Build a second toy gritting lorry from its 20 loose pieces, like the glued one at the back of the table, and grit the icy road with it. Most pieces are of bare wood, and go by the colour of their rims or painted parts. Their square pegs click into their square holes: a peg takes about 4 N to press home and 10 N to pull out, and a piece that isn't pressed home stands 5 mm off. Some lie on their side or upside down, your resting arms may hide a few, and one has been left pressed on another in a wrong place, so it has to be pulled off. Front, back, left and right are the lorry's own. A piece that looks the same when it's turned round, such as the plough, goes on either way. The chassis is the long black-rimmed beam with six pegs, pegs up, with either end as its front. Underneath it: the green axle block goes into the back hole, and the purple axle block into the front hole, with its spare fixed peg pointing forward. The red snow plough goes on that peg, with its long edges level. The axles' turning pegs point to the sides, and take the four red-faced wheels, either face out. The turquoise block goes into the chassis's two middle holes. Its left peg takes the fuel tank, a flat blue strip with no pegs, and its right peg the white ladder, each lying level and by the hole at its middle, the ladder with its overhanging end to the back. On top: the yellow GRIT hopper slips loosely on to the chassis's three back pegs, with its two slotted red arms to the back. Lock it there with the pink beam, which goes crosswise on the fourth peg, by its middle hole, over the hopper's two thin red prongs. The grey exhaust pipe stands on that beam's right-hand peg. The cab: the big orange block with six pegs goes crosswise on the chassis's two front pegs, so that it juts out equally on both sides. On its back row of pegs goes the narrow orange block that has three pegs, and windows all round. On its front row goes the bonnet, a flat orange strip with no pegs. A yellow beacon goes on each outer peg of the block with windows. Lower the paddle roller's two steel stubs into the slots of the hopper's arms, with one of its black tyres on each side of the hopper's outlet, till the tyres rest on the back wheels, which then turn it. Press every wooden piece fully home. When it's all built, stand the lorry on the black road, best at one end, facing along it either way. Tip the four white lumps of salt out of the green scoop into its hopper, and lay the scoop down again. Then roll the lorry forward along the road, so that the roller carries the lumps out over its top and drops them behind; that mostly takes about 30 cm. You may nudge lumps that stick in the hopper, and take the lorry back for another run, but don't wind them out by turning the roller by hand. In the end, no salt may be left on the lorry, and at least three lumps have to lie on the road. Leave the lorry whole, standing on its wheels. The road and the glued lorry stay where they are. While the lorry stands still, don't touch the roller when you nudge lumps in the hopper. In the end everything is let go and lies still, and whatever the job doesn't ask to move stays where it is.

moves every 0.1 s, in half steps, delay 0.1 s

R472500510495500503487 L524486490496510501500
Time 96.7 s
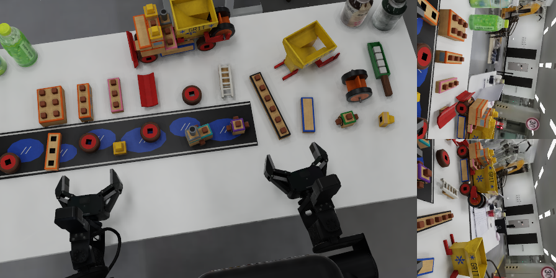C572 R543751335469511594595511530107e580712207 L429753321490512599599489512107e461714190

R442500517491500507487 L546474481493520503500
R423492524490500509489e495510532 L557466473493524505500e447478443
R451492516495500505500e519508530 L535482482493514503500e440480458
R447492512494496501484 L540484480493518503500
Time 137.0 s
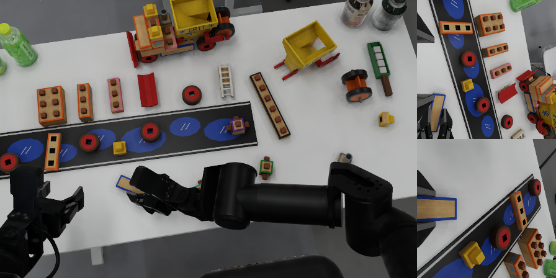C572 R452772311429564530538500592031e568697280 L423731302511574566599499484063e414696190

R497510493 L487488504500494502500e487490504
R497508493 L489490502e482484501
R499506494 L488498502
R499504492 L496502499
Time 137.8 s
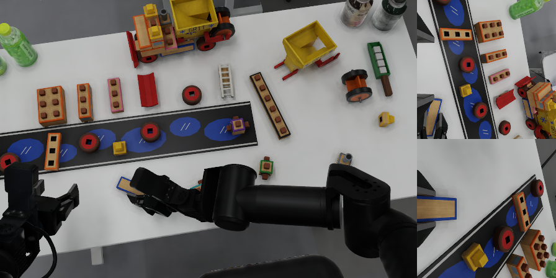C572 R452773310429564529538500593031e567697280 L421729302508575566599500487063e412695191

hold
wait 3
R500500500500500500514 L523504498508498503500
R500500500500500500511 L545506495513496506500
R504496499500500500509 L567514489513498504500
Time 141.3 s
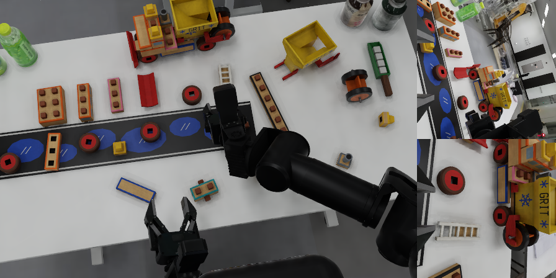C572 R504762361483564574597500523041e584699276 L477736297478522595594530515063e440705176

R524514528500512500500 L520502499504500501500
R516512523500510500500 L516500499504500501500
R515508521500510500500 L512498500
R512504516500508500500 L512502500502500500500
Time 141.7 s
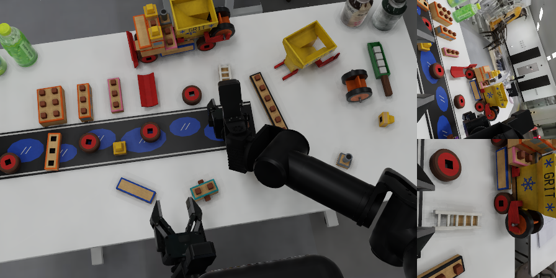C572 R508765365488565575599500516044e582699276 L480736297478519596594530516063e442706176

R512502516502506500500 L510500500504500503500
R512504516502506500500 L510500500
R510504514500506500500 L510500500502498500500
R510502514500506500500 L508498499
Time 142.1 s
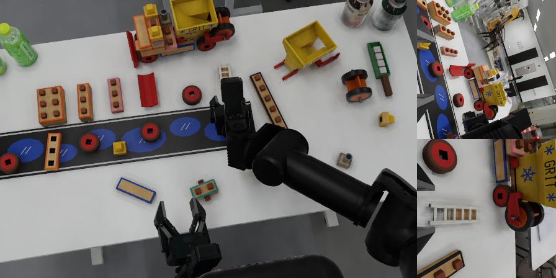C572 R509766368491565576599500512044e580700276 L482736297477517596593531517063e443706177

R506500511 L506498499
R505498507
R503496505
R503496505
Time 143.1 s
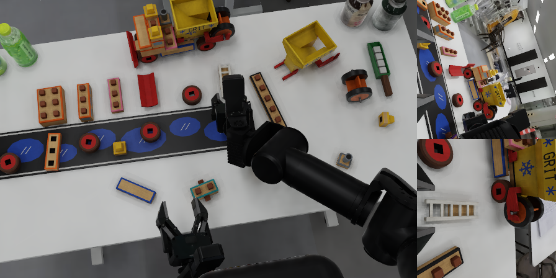C572 R510766369492564576599500510044e578699277 L482736297477517596593531517063e444706177

hold
R500512514
R500520524
R502522525502502500500
R499518520
R499514508
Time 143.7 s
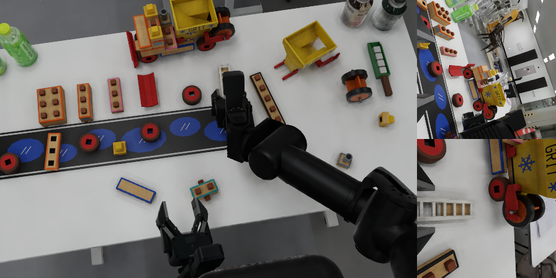C572 R510770374492563577600501509044e574699278 L482736297477517596593531517063e444706177

R499510508
R499510508
R498510510
R498512510
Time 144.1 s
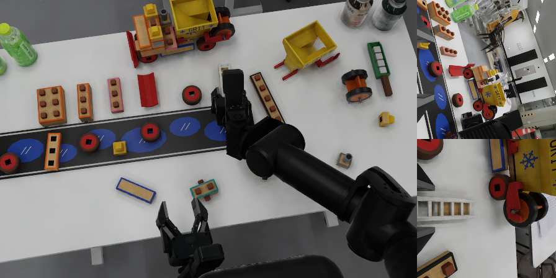C572 R510771376492563577600501509044e572698278 L482736297477517596593531517063e444706177

R498510510
R499508506
R497506504
R498504502500498500460e496492510
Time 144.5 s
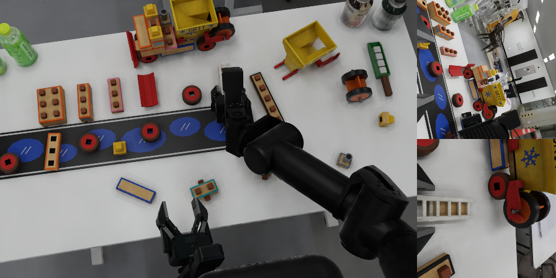C572 R510773378492563577600501509044e569697279 L482736297477517596593531517063e444706177

R498502500500498500460e501492508
R504500503503498496466
R504504499500500498470
R504504499500500500470
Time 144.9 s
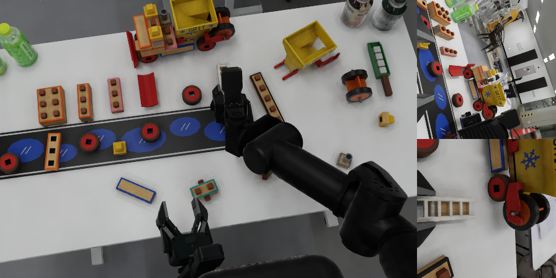C572 R510773378492563577599500510031e568697280 L482736297477517596593531517063e444706177

R502502498498500500470
hold
hold
hold
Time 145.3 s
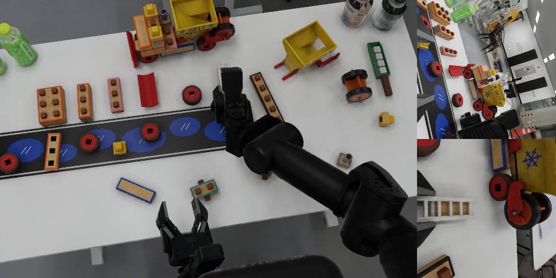C572 R510773378492564577599500510031e570696280 L482736297477517596593531517063e444707178

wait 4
R486486475489498502490 L494504521502502500492
R475472453481496505490 L491508545502502502492
R468460450479494507490 L483510554501502504494
R470462446477494506490 L483508556500502502489
R468460446477494506490 L483508556500502502490
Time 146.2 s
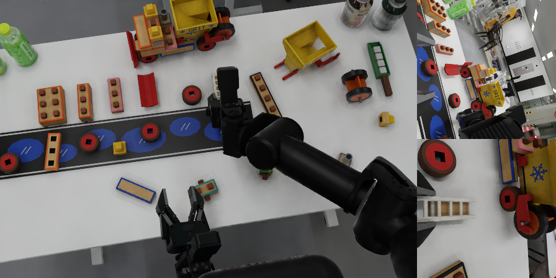C572 R505768367488575565599505513031e576696281 L480738305478517596594532515053e444709183

R469458452479494507490 L483506556502502502493
R469458452479494507490 L489506533
R471456453479496507490 L494502513
R471458453479496507490
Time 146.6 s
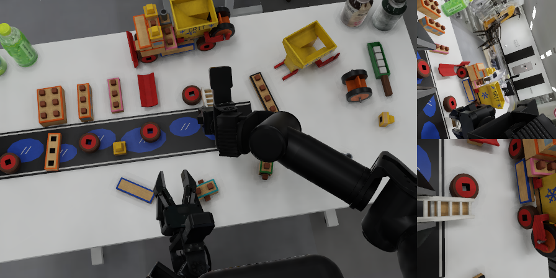C572 R499761357483584552598510515031e579695282 L478738312479515597593532515046e444711188

R471460453479496507490 Le488500510
R470460450479494507490 Le486500512
R467458452479494507490
R465458452479494507490e494488513
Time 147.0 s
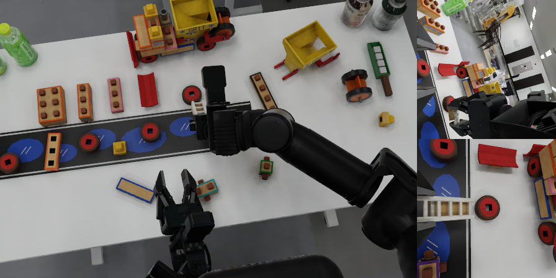C572 R493753344478591535597517517031e578694283 L478739312479515597593532515046e443711189

R466456450476496508490e494486513
R470460450479494507490
R470462450479494505490
R466460450479494507490
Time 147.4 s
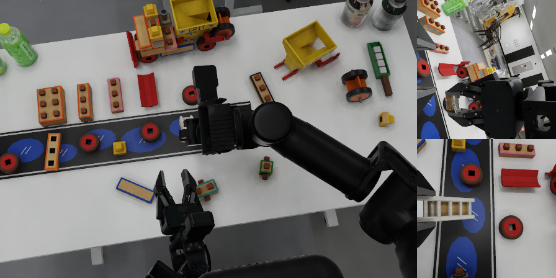C572 R488746333474595517596524516031e577692285 L478739313479516597593532515046e443711189

R467462454481496507490e495482517
R480474472487498504490e505476521
R489482482492496501490
R487484478489498502490 Le491500507
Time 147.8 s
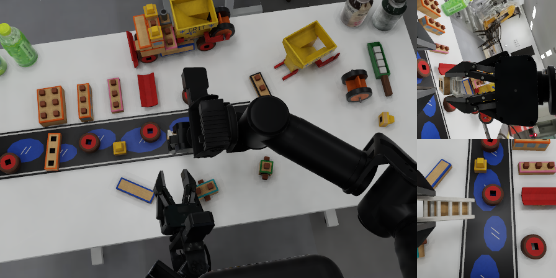C572 R483740326470595506594529516031e576689288 L478739313479516597593532515046e442711189

R486484475489498502490 Le489500508
R485484479491498503490e507474521
R488486484493498503490e510466526
R497490493498498500490
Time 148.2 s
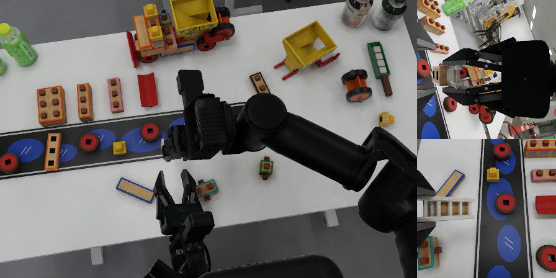C572 R480737321468595499594532515031e576687289 L478739313479516597593532515046e441711190

R495492491496500499490
R494492489496500501490
R490490488496498501490e503474519
R490492488496498501490e505468521
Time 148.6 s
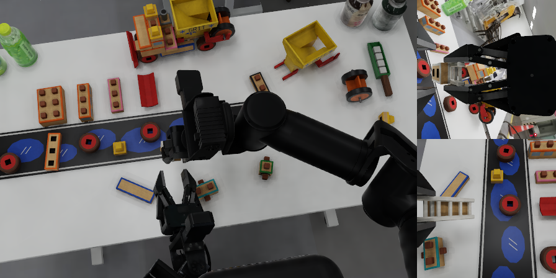C572 R479735318467594494593533514031e577684292 L478739313479516597593532515046e441711190

R500496502
hold
hold
hold
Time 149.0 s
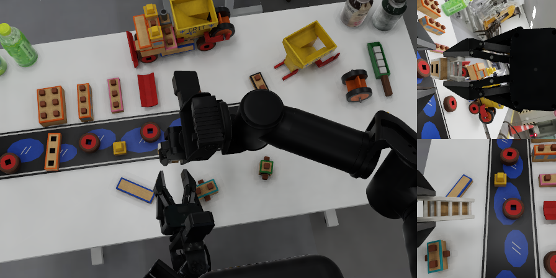C572 R479735318468595495593533515031e577681294 L478739312479516597593532515046e441711190

hold
L495502517
L493504531500498502500
L490502537
L495502532
L495502517
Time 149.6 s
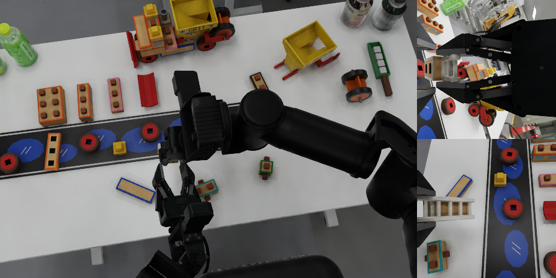C572 R479735318468594495593533515031e577681294 L477740318478516596593533516046e442713194

L498502514
L498502514
L495502517
L495502515e493502519
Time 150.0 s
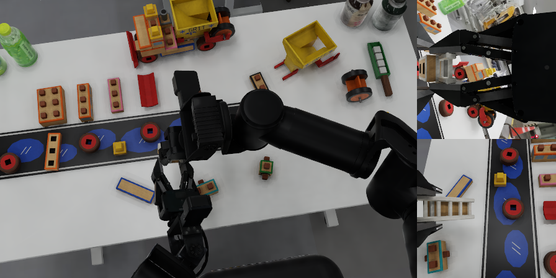C572 R479735318468594495593533515031e577681294 L477740321478516596593533516046e443713196

L495502515e491502519
L498500514
L498502510
L501500504500500500460
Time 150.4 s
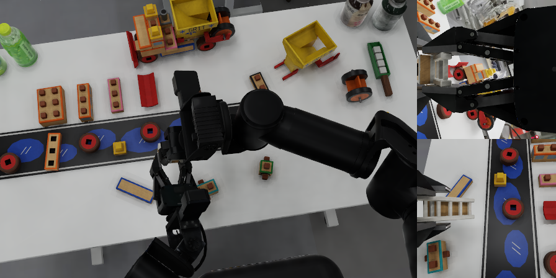C572 R479735318468594495593533515031e577681294 L476740323478516596593533516046e442713199

L502500502498500500460
L502500500498500500466
L500498500500500500470
L500498502500500500470
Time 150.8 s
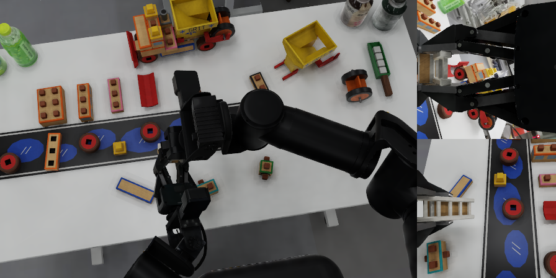C572 R479735318468594495593533515031e577681294 L476741323478516596593534515031e442714199

L500500502500500500470
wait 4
R500500500500500500514
R500500500500500500511
R500494500500500500509
R502490500e510478514
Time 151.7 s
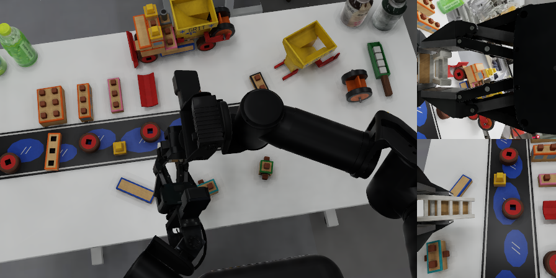C572 R479735318468595495593532515040e578680294 L476740324478516596593534516031e442714199

R510468504e519468517
R519452509
R526452514 L473510490493490491490
R533458520504500501500 L446520481489480482490e499496482
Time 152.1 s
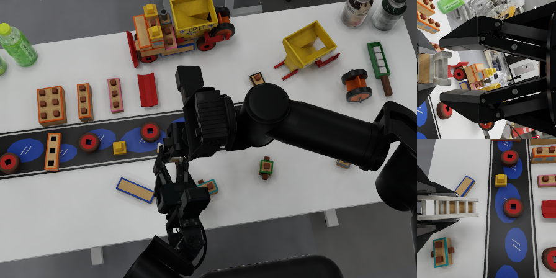C572 R481729318468595494593532515040e580676296 L475741324477517596593533516031e442714199

R545490534509498497500e537466512 L437520477487476482490e500496478
R548518540511496496500e533468509 L440520480486478484490
R541526533509496493500 L458512485492484489490
R540528531509498495500 L458512485492484487490
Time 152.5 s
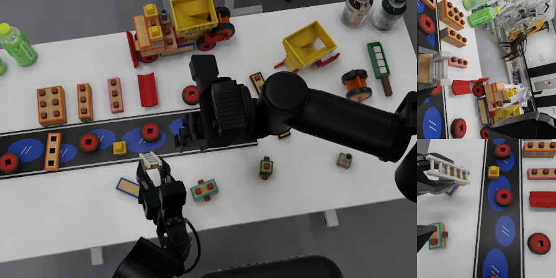C572 R490728324470595499594530519040e586671298 L464745320466529590593523527031e443713195

R545532536511496496500 L451518480488480484490
R542528531507498495500 L456512485490482488490
R540528531507498495500 L458512485490484486490e492498497
R545532536509496495500 L450514482488480484490e490496496
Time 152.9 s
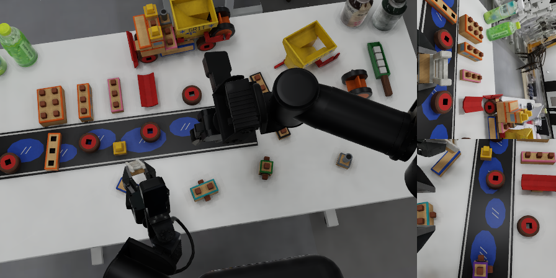C572 R498734331473596505594525523040e590671297 L455749316459542581591514538031e445713193

R542528531507498495500 L454510486491484490490
R540526531507498495500 L458510487492484489490
R543530535511496496500 L450516482488480484490
R540526531509498495500 L456510487492484489490e490498500
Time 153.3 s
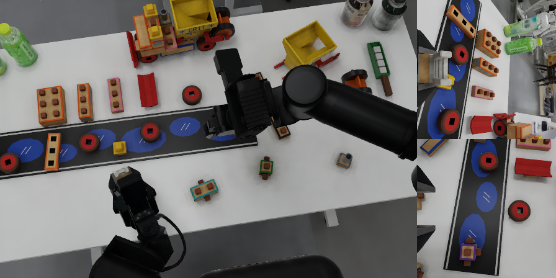C572 R507741338476597511594520527040e592670297 L445753313454552572587509549031e444713193

R540528529507498495500 L456512487492484489490e483496503
R545534536509496495500 L448514485490482486490
R542528531507498495500 L454510486492484489490
R540526529507498495500 L456510487492482489490
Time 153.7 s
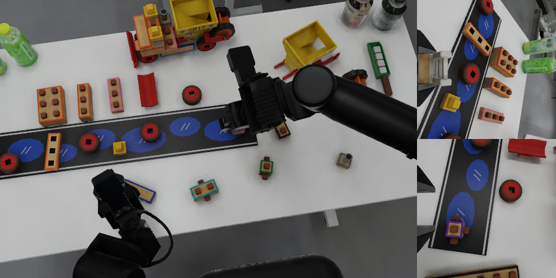C572 R515747344479597515594515530040e595670296 L437756310452561563582505558031e443713193

R545530536509496495500 L450516482488480484490e488500510
R542526529507498495500 L455512489492484489490e478496511
R540526529507498495500 L449510490491484490490
R545532534509496495500 L448516483488480486490
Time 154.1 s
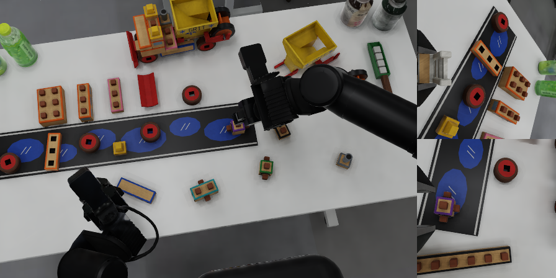C572 R522752350481596521594511534040e596669296 L429759307452570552575501566031e442713195

R542528529507498495500 L453510488492482489490
R540526527507498497500 L469516493495488493490e478496509
R538526530509496497500 L479526494497492495490e475494506
R542526529507498495500 L479528494496496497490
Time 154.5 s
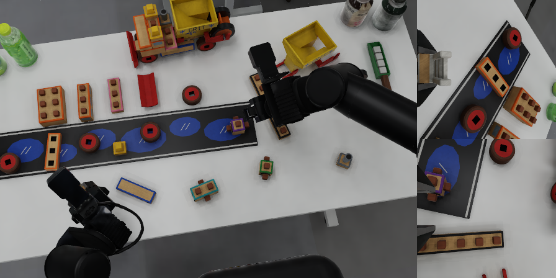C572 R529757356483595525593507536040e597670296 L422762305452576545568500573031e441713197

R522516516 L492516497
R518512513502500498505e501510496 L494506499
R518512515504498499505 L498504500
R514514510 L498506500e483496503
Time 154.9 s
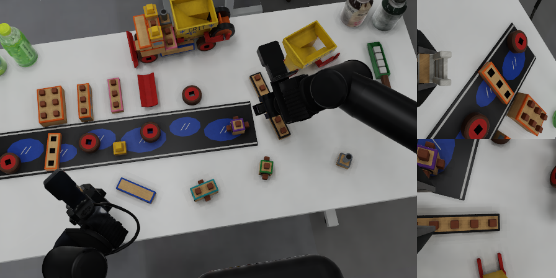C572 R535761360485595529593503538044e597670295 L421765305453577543567500574031e439712197

R513512510502500498500 L498506500e481494503
R513510508 L498504500
R507510505502498500500 L500504500
R509510508
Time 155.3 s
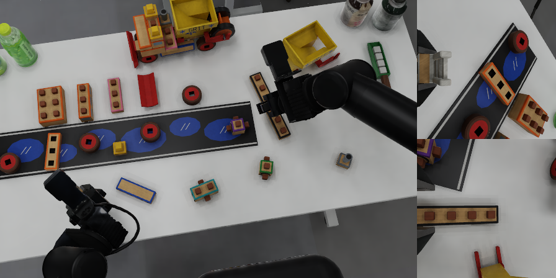C572 R537762362486594530592502538045e597671295 L420766305453577543567500574031e437712197

R511510506502500498500 L500504500
R511508506
R506506501 Le489496502
R502504500 Le489496502
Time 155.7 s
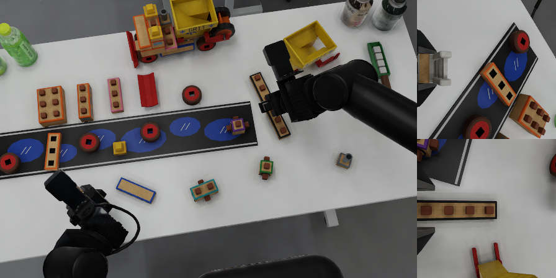C572 R539764363486594531592501539045e597671295 L421767304453577543567500574031e437712197

hold
hold
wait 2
R497520504 L500500500500498500514
R494536509 L500500500500500500511
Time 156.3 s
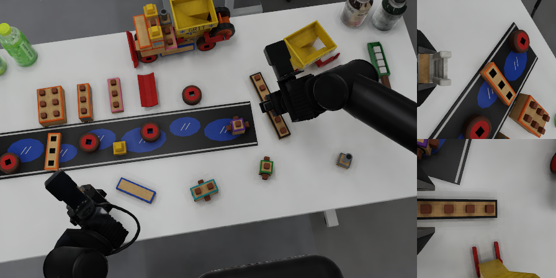C572 R539764364486594532592501538045e597671295 L420767304452577543567500574031e436711197

R494540509 L504496499500500500509
R494536509 L505492495
R497528508 L514478486
R499520504 L521470481
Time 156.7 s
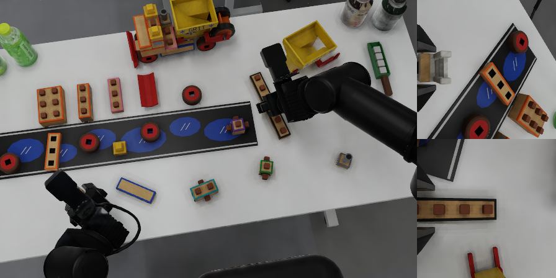C572 R538772366486594531592501539045e591674295 L421766304452577543567500574041e436711197

R499514504 L519470483
R500508502 L512484490
R498504500 L510486489
L510484489
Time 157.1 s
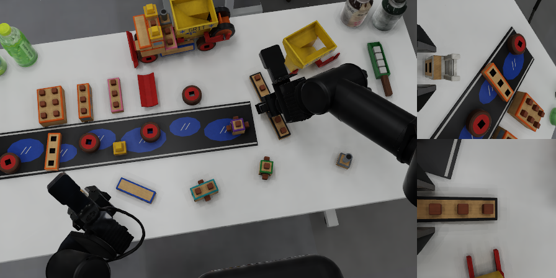C572 R538774367486594531592501538045e589675296 L424760301452577543567500574041e436711194

R500502500 L510486489
R500502502 L508488491
R500504500 L510488491
R498502500 L509488493
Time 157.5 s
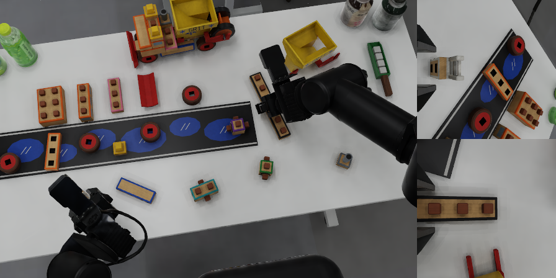C572 R538774367486594531592501538045e588675296 L426758300452577543567500574041e437710192

L508488491
R500502502 L507492493
R500502502500500500460 L503496496
R500500500500500500460
